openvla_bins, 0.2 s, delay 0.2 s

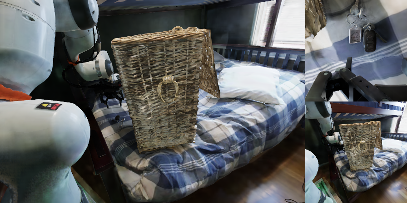R -244 33 965, 13 88 46, -99 15 -1, 80. Camera 573, -10 -88 -46

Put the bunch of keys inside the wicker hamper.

128 128 128 128 128 128 229
